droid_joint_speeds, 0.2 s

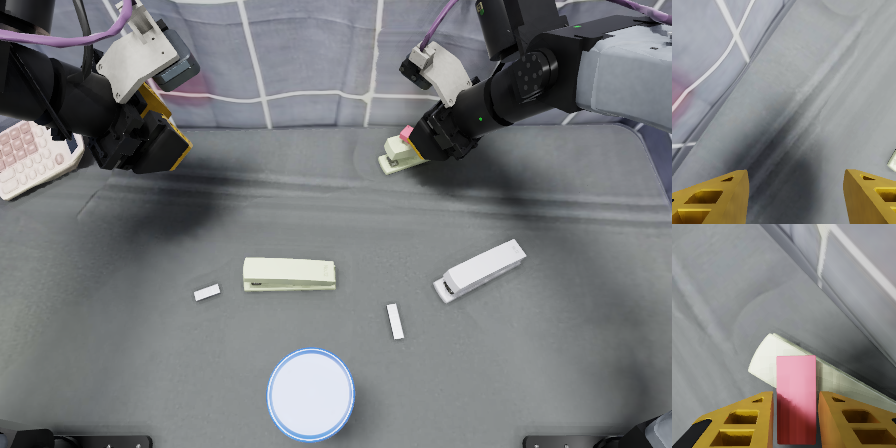R joints 18 110 76 -32 -23 -25, 400 -114 73, 25 49 -84, 77 -63 -13, 19. L joints -10 88 72 -48 23 40, 344 184 163, 32 -46 -83, -82 -57 0, 45. Camera 53 2 554, 41 0 -91, 0 -100 0

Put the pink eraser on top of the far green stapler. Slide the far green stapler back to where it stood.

[0.00, 0.00, 0.00, 0.00, -0.01, -0.02, 0.84, -0.02, 0.02, 0.03, -0.02, 0.00, -0.02, 0.50]
